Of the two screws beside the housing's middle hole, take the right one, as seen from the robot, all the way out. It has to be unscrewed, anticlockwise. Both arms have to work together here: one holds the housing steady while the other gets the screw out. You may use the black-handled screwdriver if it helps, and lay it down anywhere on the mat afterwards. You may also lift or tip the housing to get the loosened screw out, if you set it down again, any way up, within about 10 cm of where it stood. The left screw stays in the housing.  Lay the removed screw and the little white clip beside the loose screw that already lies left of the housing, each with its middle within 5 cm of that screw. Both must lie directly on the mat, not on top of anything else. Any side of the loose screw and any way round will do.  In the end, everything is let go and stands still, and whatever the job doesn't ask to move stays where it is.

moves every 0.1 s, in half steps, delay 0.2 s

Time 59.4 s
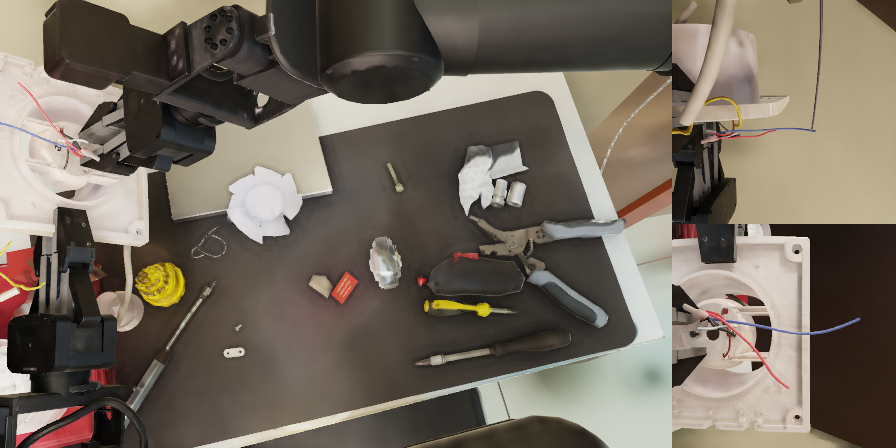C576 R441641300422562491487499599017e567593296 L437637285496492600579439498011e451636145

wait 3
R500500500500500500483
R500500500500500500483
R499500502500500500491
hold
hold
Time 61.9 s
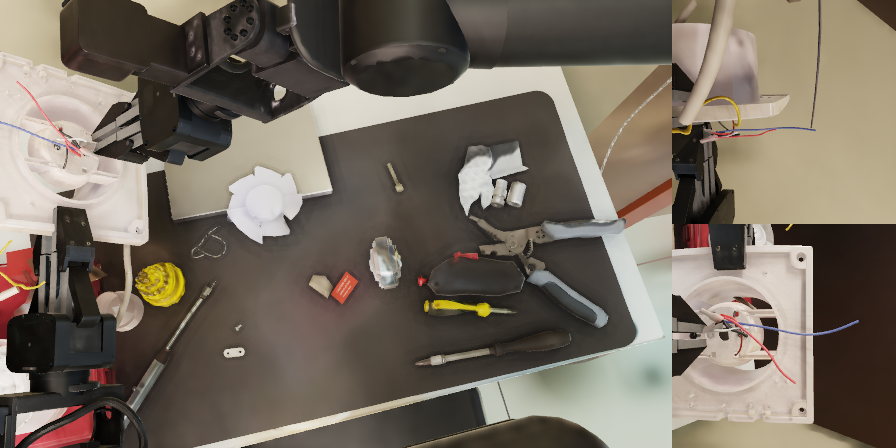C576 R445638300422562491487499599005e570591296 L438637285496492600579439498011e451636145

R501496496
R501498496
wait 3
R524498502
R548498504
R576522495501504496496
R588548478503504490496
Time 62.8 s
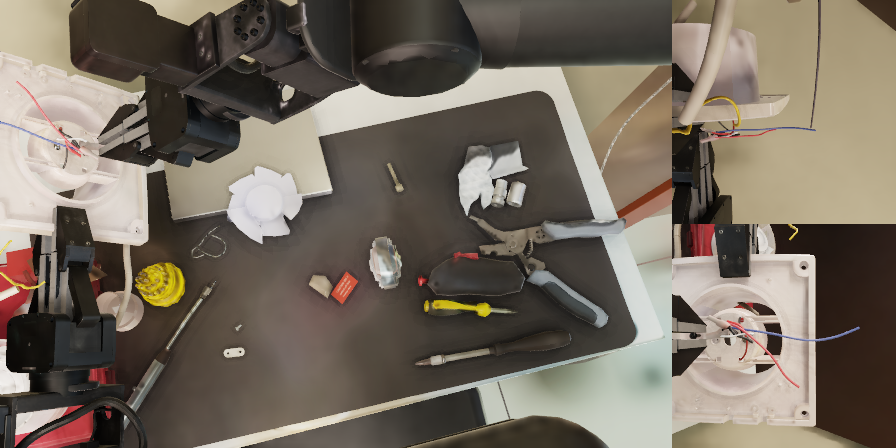C576 R447638300422562490486499599005e572591296 L437637285496492600579439498011e451636145

R582580455500504485496
R567592447500504484496e540542480
R561598439498504483496e532548479
R557594438498504485496
R557596440498504483496
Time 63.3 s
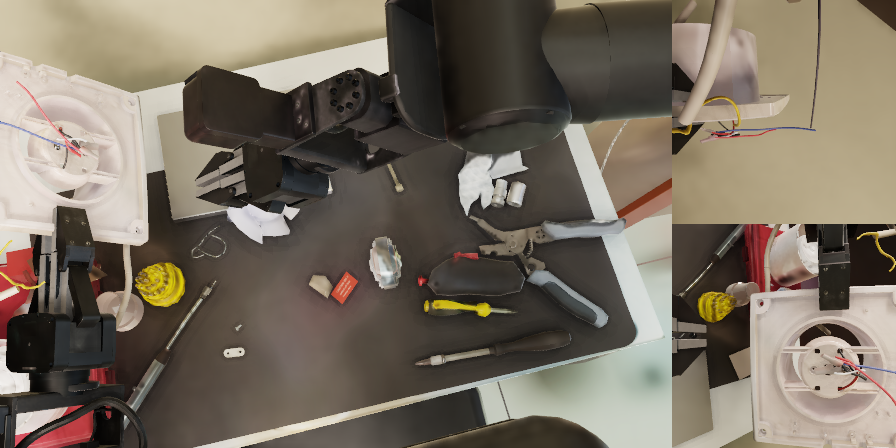C576 R467653293428570494491498600005e587596291 L437637285496492600579439498011e451636145

R559600439498504483496
R526602441499504487496
R494606443498502491496
R456604447e440584491
R439602457e429588486
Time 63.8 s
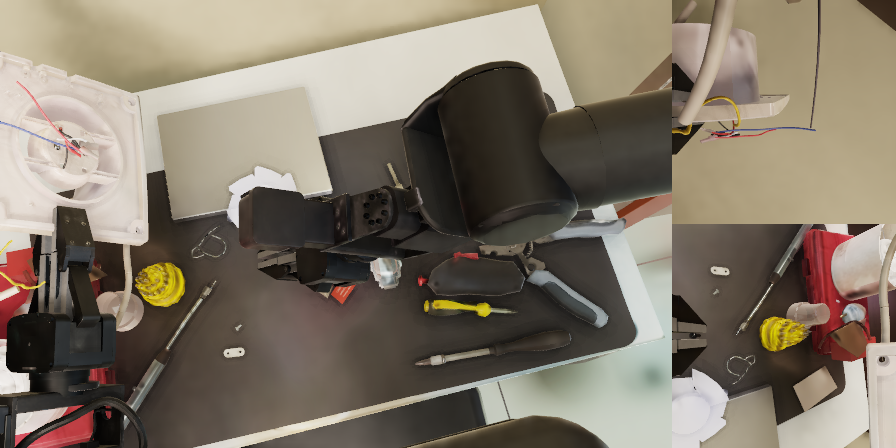C576 R478674281437577498495499600005e591605287 L437637285496492600579439498011e451636145

R446580467
R464562478
R482542491
R490528491
R495512497501500498514
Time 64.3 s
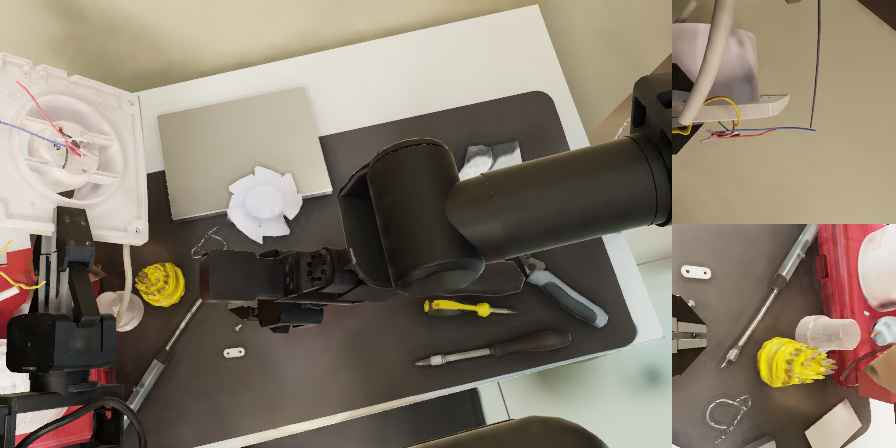C576 R466696272438578497495500600005e578621285 L437637285496492600579439498011e451636145

R497506495501500498514
R498502499500500500511
hold
hold
hold
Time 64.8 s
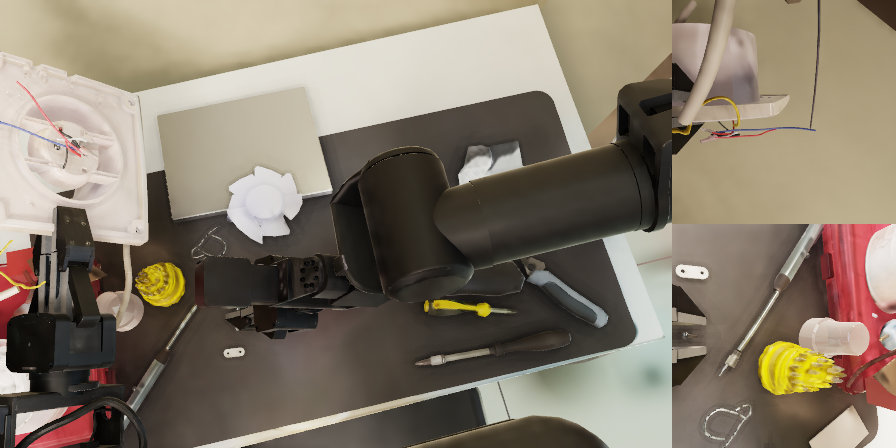C576 R465699272439579497495500600017e576623284 L437637285496492600579439498011e451636145

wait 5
L500500500501500498491e500500500
L498500499501500490491e500500500
L498500499501500480491e501498498
L499500498501502471491e501498498
L499500498501502463491e501496496
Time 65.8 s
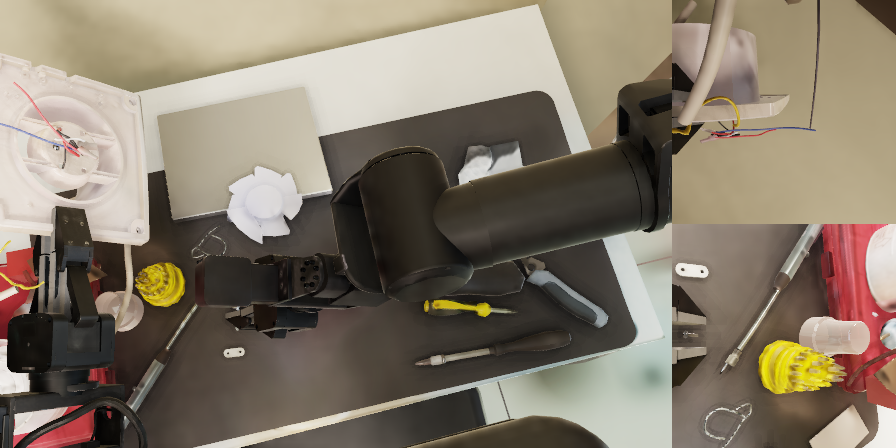C576 R465699272439579497495500600018e576623284 L437637285496492600575434498011e451636145

L499498498502504459491e501496496
L501498496501504455491e501496496
L501498496502504453491e501496496
L503496497502504453491e501496496
L503496497501504455491e501496496
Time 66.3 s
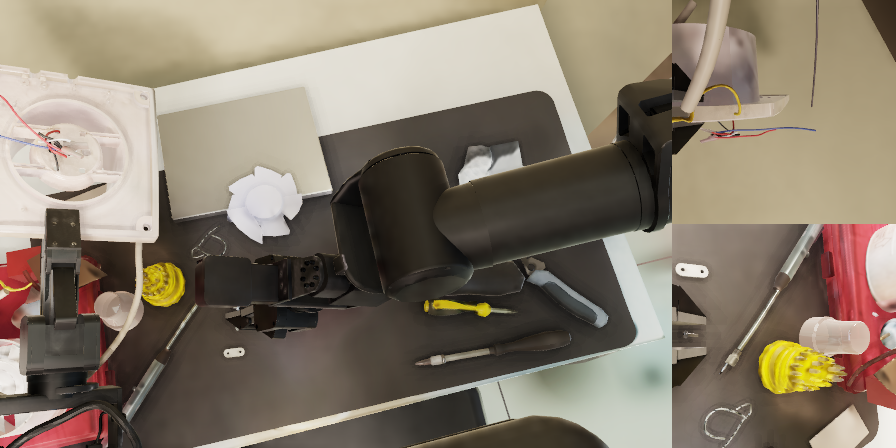C576 R465699272439579497495500600018e576623284 L437637285495492600546412495011e451636145

L503494497503504457491e501496496
L503494497503504464491e501496496
L505494497502504469491e501498498
L504496499502504478491e501498498
L504496499502502486491e501498498
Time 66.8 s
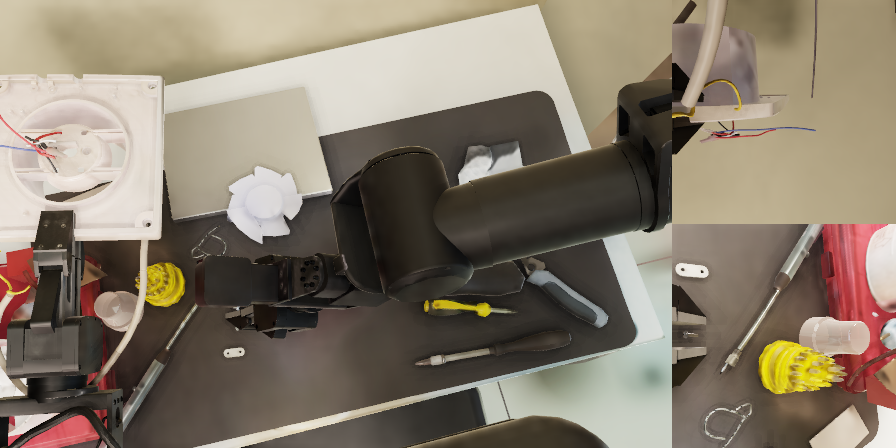C576 R465699272439579497495500600018e576623284 L437636284496492600512401492011e451635144

Le501498498
hold
hold
hold
hold
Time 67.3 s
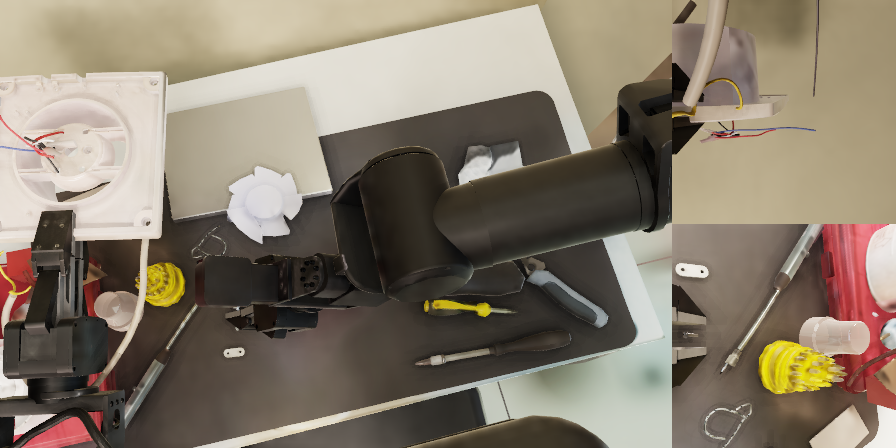C576 R465699272439579497495500600018e577622284 L438636284496491600501400491011e451635144

R512476501
R524454504498500501500
R532426527479510509500
R537412541461518517500
R531416556454526519507
R524428552449526520507
R522436551449526520508
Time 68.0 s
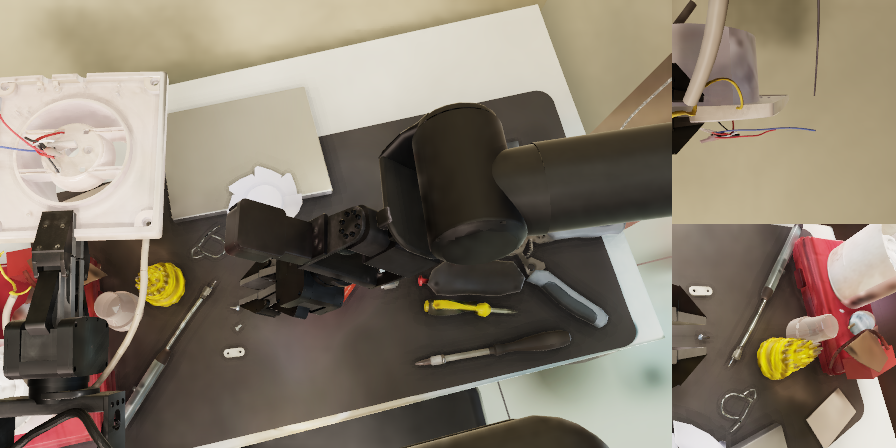C576 R472684275432572485501521598019e588617283 L438636284496491600500400491011e451635144

R526438552448526517505e544500474
R524436550447526519506e536504474
R524436550447526519500
R524438550445526519506
R522438551448526517505
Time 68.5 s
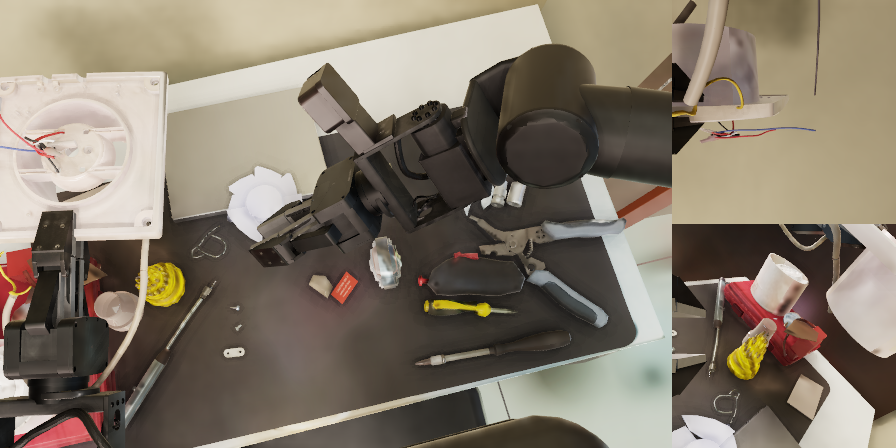C576 R477667285416547472512567574029e599615278 L438636284496491600500400491011e451635144

R499438545448524517500
R474434543447524519500
R443428537447524519500
R425428534447524519500
R434440524459516516500e460538502
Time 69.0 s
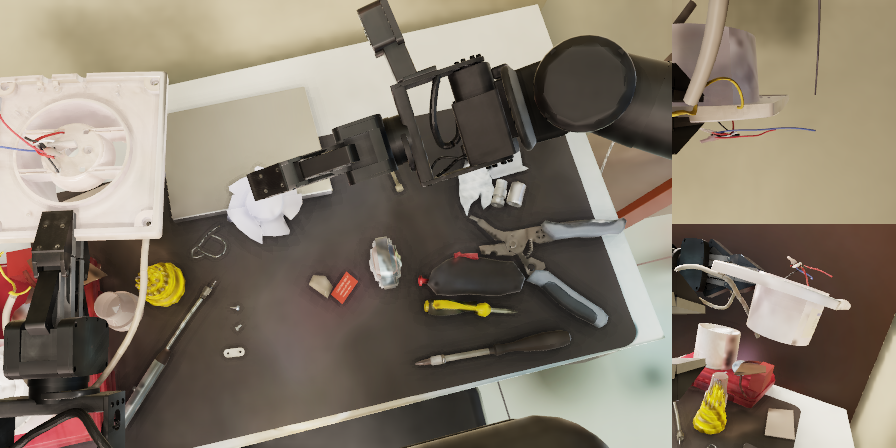C576 R477651295405520474510594534035e602615276 L438636284496491600500400491011e451635144

R452456518470512511500e469534498
R471470515481510508500
R482482506488504505500
R492492500495502503500
R498496501
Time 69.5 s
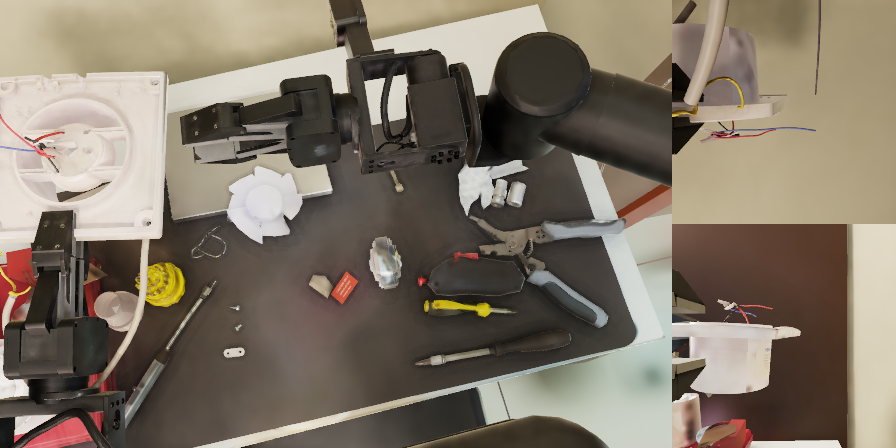C576 R463638301401501486501600499035e594622277 L438636284496491600500400491011e451635144

hold
hold
hold
R486498498
R474500497
R469500494498498501500
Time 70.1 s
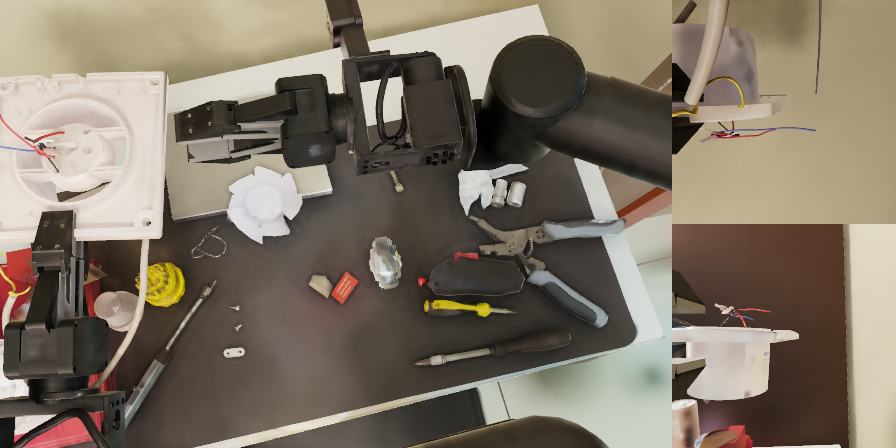C576 R462637302401500487500600498035e593623277 L438636284496491600500400491011e451635144

R482502497
R486500498500500500493
R484500498500500500493
R481500495500500500495
R483502495
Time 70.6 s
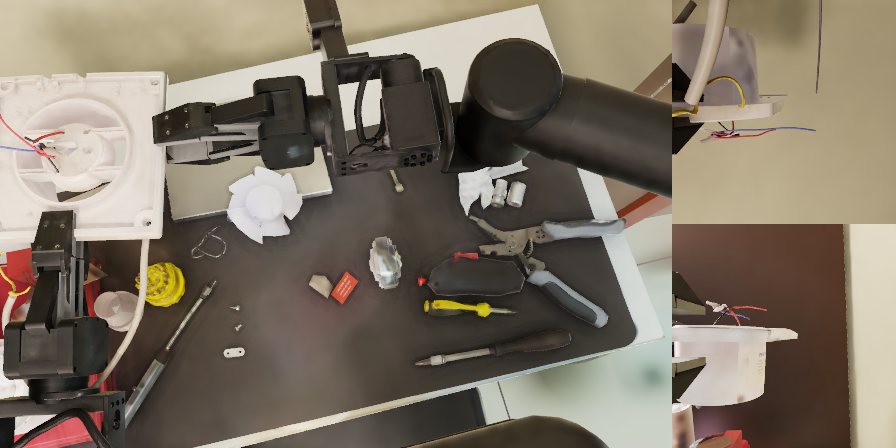C576 R457637301401499487500600497031e589624278 L438636284496491600500400491011e451635144

R485502496
R485502496
R490502499
R494500498498500499472
R498500499498500499472
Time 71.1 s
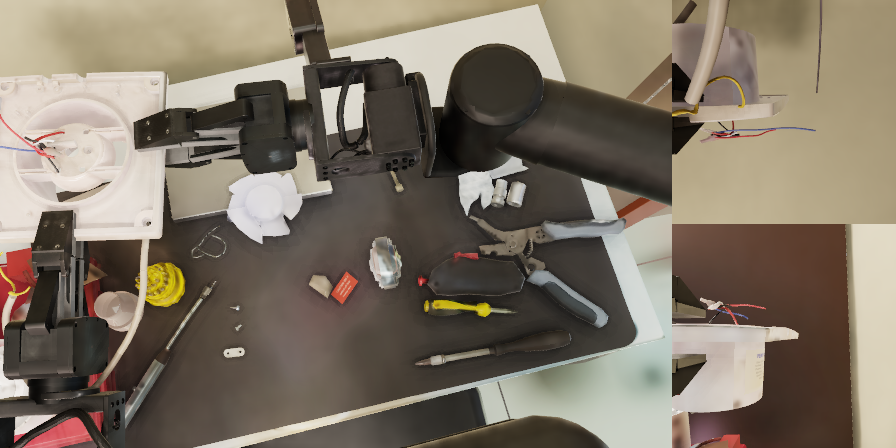C576 R453637300401499487500600497028e586625279 L438636284496491600500400491011e451635144

R498500499500500500483
R498500499500500500491
R499500498500498500491
R499500498500498500491
hold
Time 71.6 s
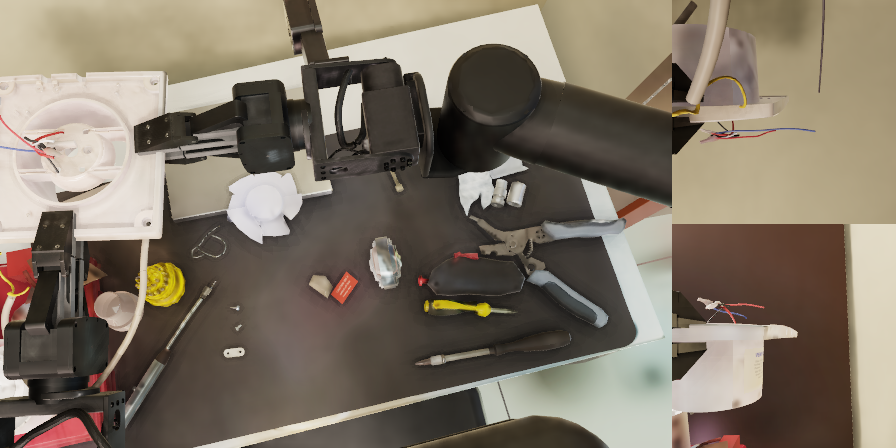C576 R453637300401499487500600496010e586626279 L438636284496491600500400491011e451635144

hold
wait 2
L500500500500500500531
L500500500500500500531
L500502500500500500524
R501496504 L500504500498500499507
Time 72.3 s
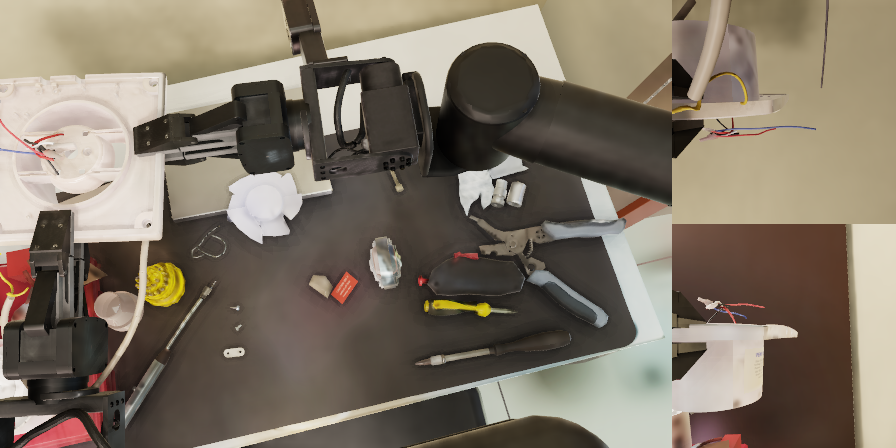C576 R453638300401500486500600496010e585625279 L438635284496491600500400491025e451635144

R499496504 L500504500
R499496504
R499498504
R501498502
hold
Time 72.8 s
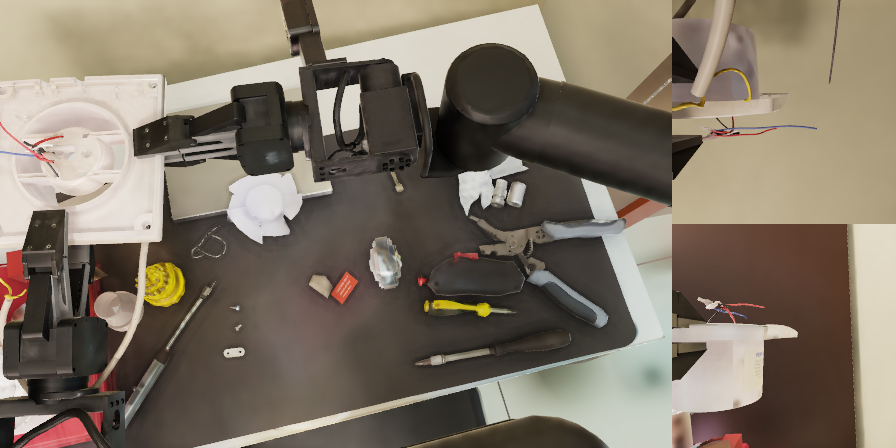C576 R453638300401500486500600496010e585625279 L438635284496491600500400491040e451635144

hold
hold
R501510527
R502522556502500499491
R502526565
R507544535
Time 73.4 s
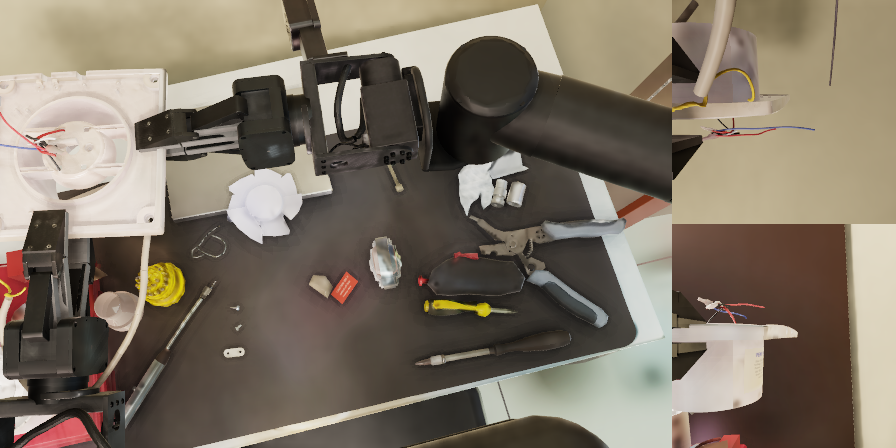C576 R453638303401499486499600496010e584625280 L438636284496492600500400492040e451635144

R513564512
R518580501501500498491
R511552499
R531528492506498500491e516512486
R555516485512494503491
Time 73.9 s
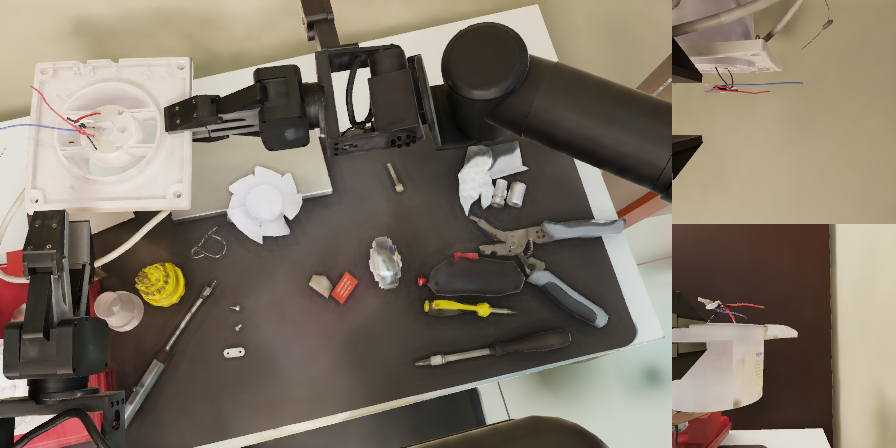C576 R456649310401499486500600499010e580625281 L438636284496492600500400492040e451635144

R572520492512496503491
R570510491514496504491
R569500487514496504491
R572496486514496504491
R546498489510498501491
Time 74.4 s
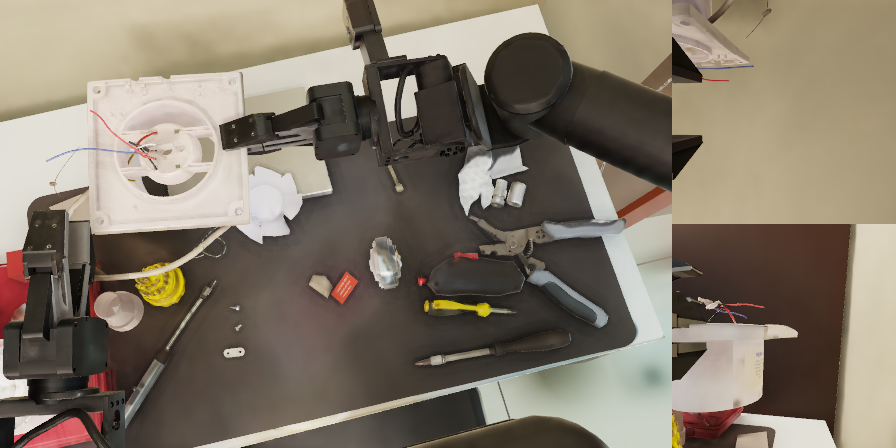C576 R470654308402498482497600509010e589625277 L438636284496492600500400492040e451635144

R545498487514496502491
R557496478521492506491
R560498483520496503491
R542500472524494504491e536498472
R533500459531490508491e530502473
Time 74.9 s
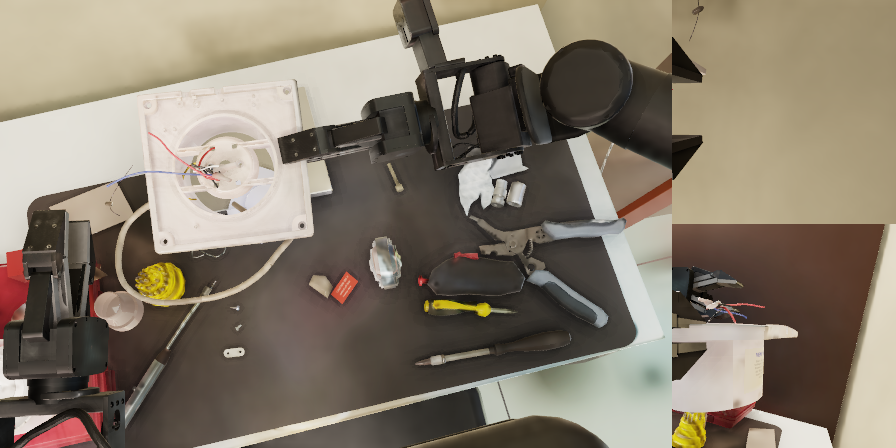C576 R485652304403498478493597524010e600621273 L438636284496492600500400492040e451635144

R529498458532490510491
R528500458533490509491
R528500456533488509491
R528500456533488509491
R528502458533490509491
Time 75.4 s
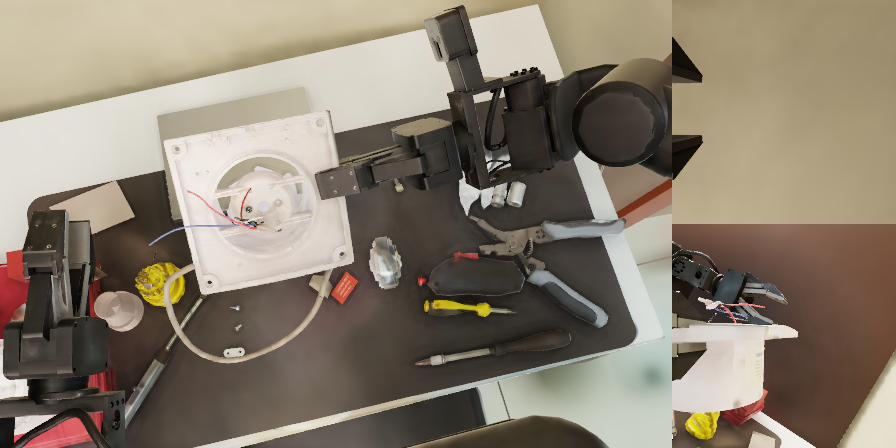C576 R492652296405499470484587547010e608620268 L438636284496492600500400492040e451635144

R528502456533490509491
R529502454533490507491
R529502454533490507491
R529502454533488509491
R528504456533488509491
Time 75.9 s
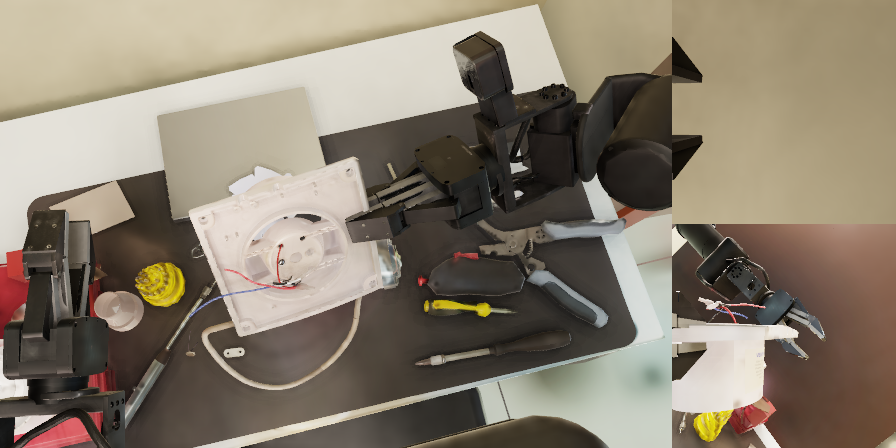C576 R499651285408503460472566570010e615617262 L438636284496492600500400492040e451635144

R526520457531490508491
R526536457531490508491
R516558471515494504491
R507572489
R501574496e478548488
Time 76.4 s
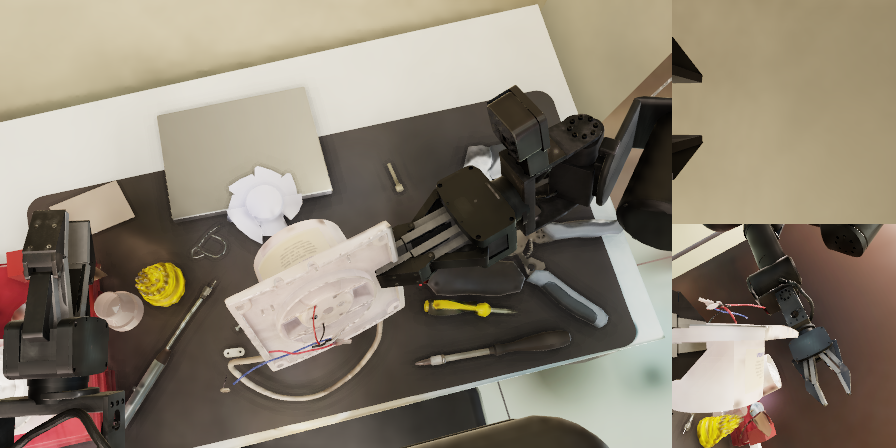C576 R506656274413510452459537583010e619615256 L438636284496492600500400492040e451635144

R501552496e485536488
R498540499
R500538500
R499538498
R499534498
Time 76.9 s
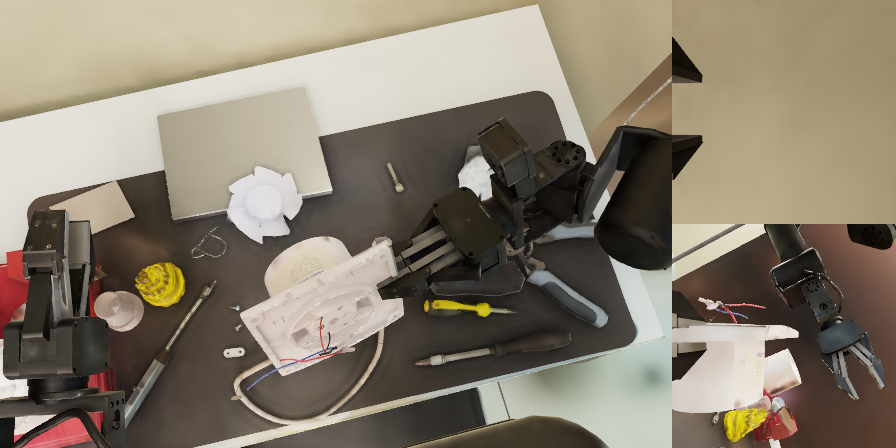C576 R507669274413510452459537583010e616623255 L438636284496492600500400492040e451635144

R499526498
R501522496
R499520496
R499520496
R499518496
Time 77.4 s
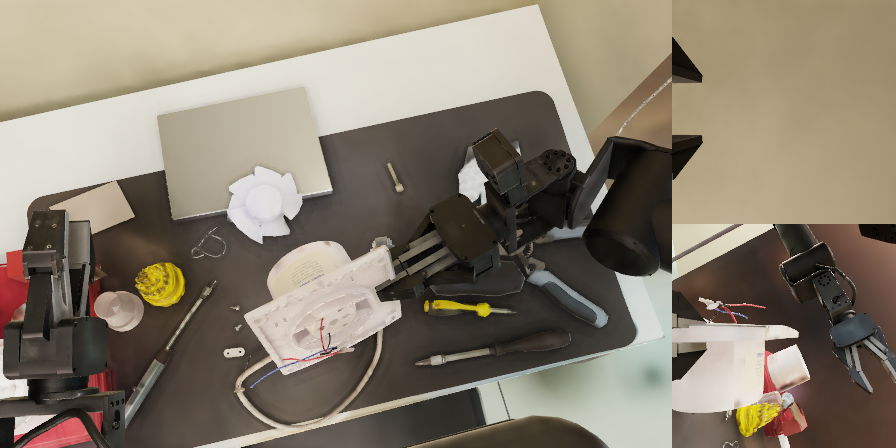C576 R507675274413510452459537583010e613626254 L438636284496492600500400492040e451635144

R501518496
R499512496
R499508496
R499504496
R499504496
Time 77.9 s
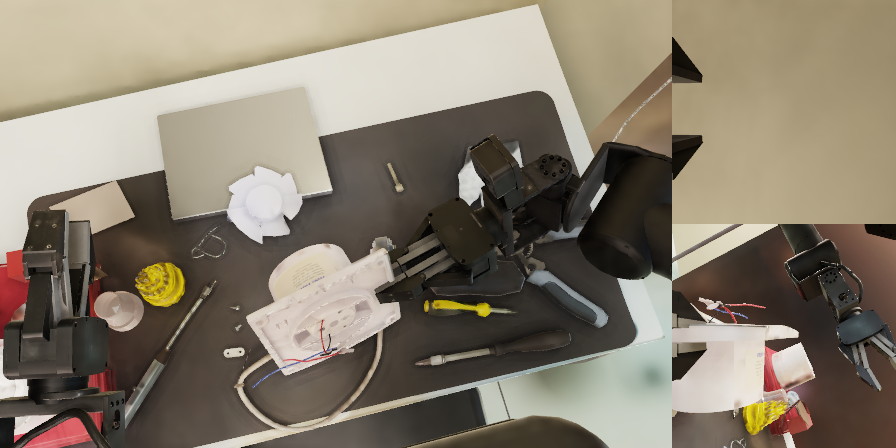C576 R507678274413510452459537583010e612628254 L438636284496492600500400492040e451635144

R499504496
R499504496
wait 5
R500504500
R500506500
R500508500
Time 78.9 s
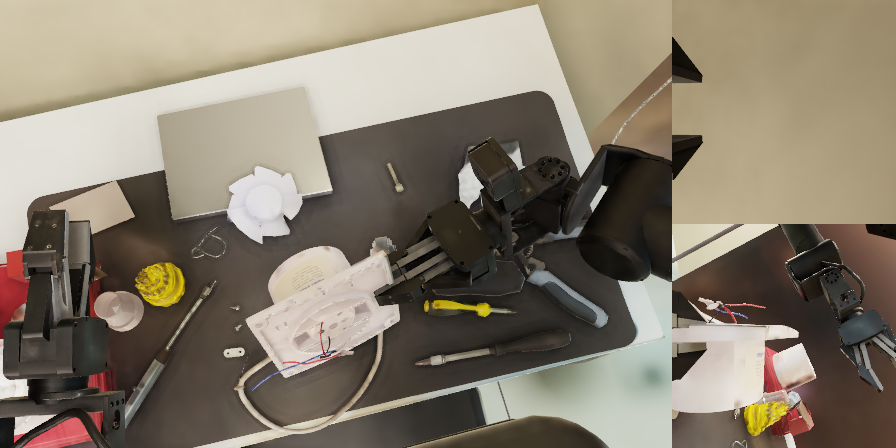C576 R507679273413510452459537583010e612628254 L438636284496492600500400492040e451635144

R500506500
R500506500
R500508500
R501508498
R502508499
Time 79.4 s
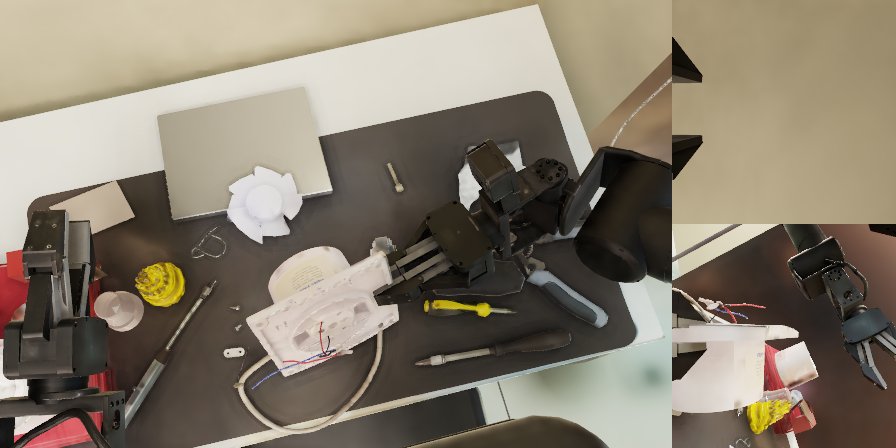C576 R507681273413510453459537583010e611629254 L438636284496492600500400492040e451635144

R502508499
R501510498
R500500500
R500500500500500500491
R502500501
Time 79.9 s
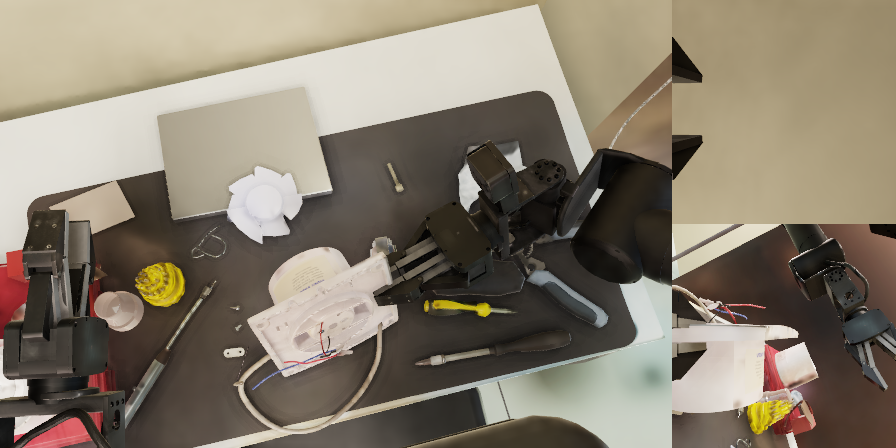C576 R507681273413509452458537583010e610630254 L438636284496492600500400492040e451635144

hold
R502500501500500500514
R502500501500500500512
R502500501500500500509
hold
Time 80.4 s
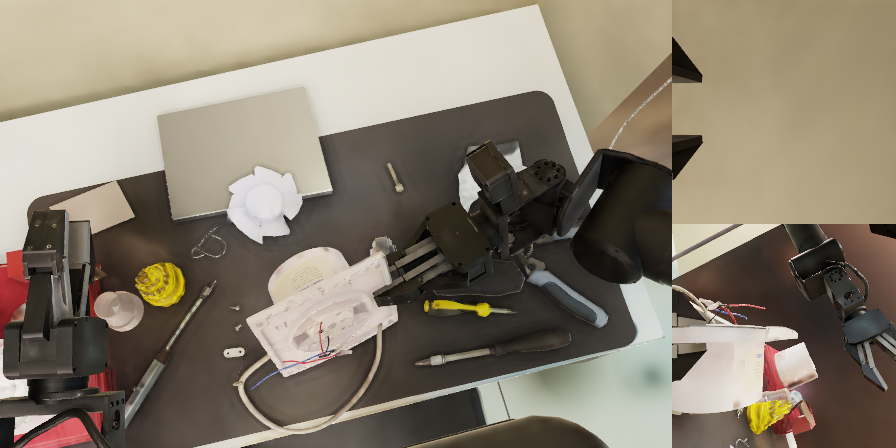C576 R507681273413509452458536583015e610630254 L438636284496492600500400492040e451635144

hold
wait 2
R521486516
R541472533
R547460543501500498509
R541454540502500499509
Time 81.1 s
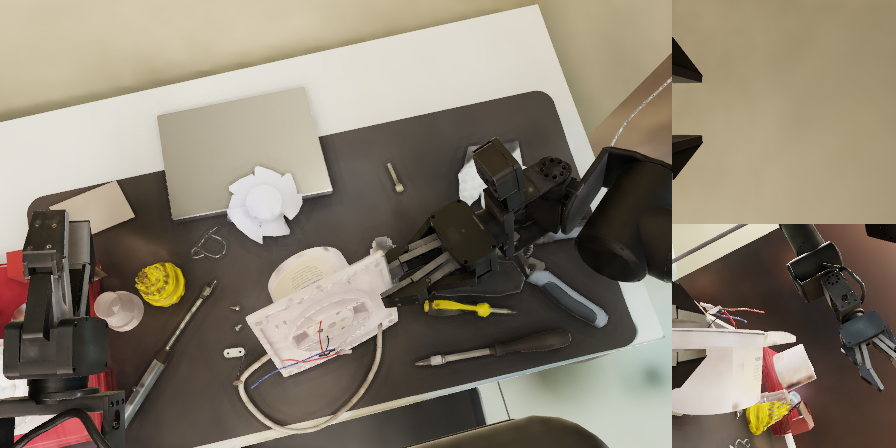C576 R510680275413508452458537583020e611629254 L438636284496492600500400492040e451635144

R538448537502500501512
R536446536502500501507
R534444536502500501509
R534444536502500501506
R521466522
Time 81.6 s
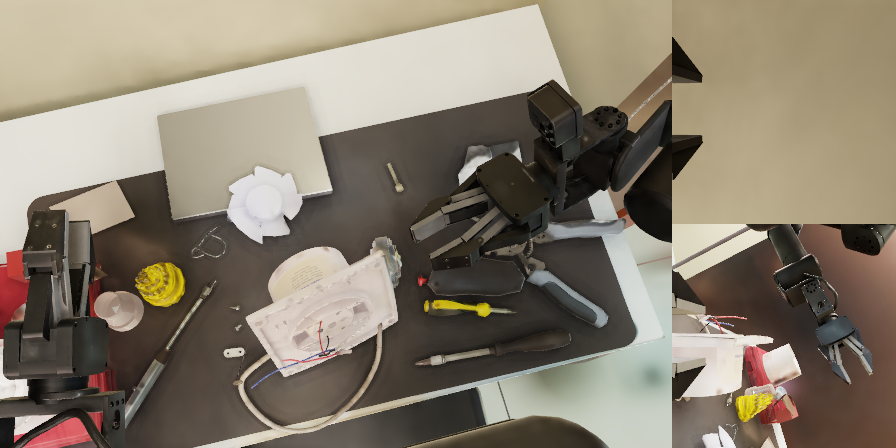C576 R519669283413508452458537583033e617621255 L438636284496492600500400492040e451635144

R506488508
hold
hold
hold
hold
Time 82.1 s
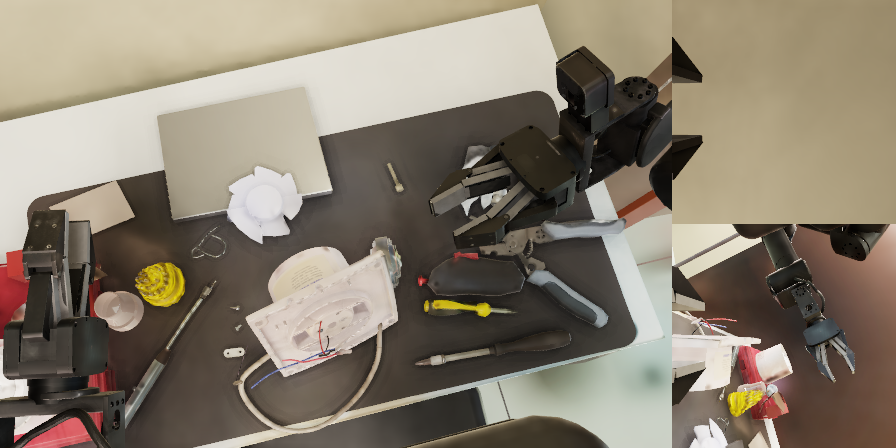C576 R524662288413509452458536583039e619616256 L438636284496492600500400492040e451635144

hold
hold
hold
hold
hold
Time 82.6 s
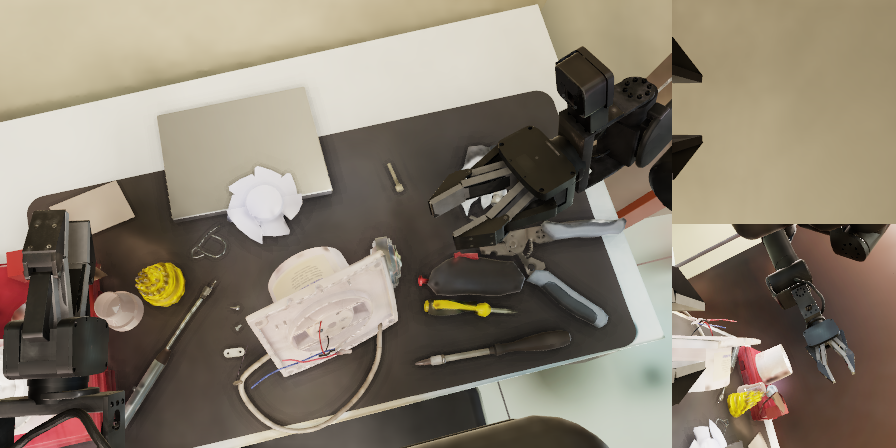C576 R524662288413509452458536583039e619616256 L438636284496492600500400492040e451635144

hold
hold
hold
hold
hold
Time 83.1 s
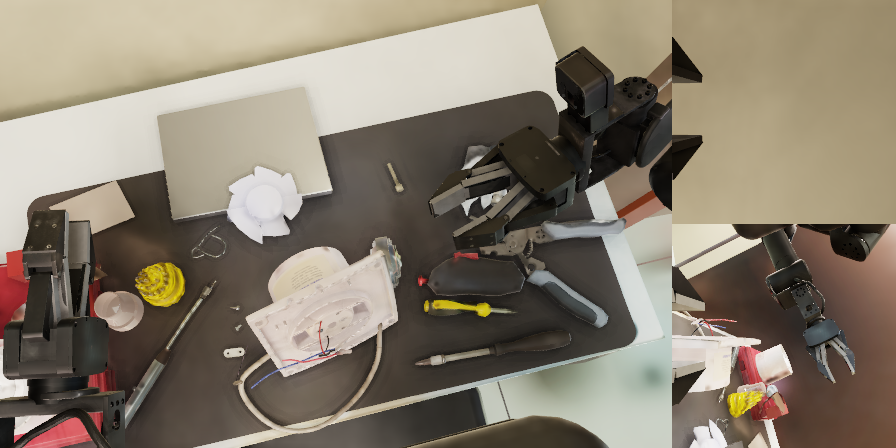C576 R524662288413509452458536583039e619616256 L438636284496492600500400492040e451635144

done
